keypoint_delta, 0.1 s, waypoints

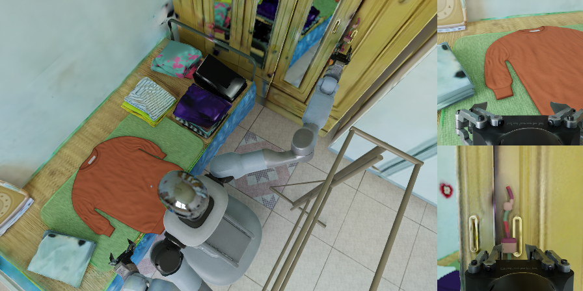R 651 1007 976, 48 0 88, 88 0 -48, 37. L -522 1449 35, -53 61 58, 73 0 68, 103. Camera 1613, 0 92 39, 100 0 0

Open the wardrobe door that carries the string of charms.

R520475526510496496499496499
